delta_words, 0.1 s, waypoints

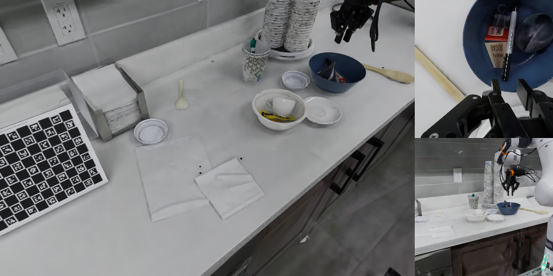R 435 443 843, 1 100 -1, -95 0 -30, 28. Camera 579, 1 74 68, 100 -1 0

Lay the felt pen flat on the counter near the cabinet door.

R left 13 down 16 near 14 cw 7 close 1
